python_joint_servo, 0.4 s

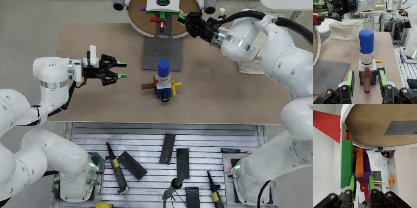R joints 34 -9 -10 -134 131 135 -52, 554 -62 306, 57 82 -1, -1 0 -100, 23. L joints -24 -39 21 -164 -77 119 124, 341 174 228, 14 -96 -23, -99 -14 0, 47. Camera -245 18 1165, 42 2 -91, 2 -100 -1
right.servo_j([0.593, -0.161, -0.172, -2.337, 2.286, 2.351, -0.906])
right.gripper.move(0.023)
left.servo_j([-0.415, -0.686, 0.368, -2.865, -1.344, 2.075, 2.168])
left.gripper.move(0.047)

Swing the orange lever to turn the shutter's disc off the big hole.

right.servo_j([0.565, -0.275, -0.191, -2.463, 2.159, 2.314, -0.926])
right.gripper.move(0.064)
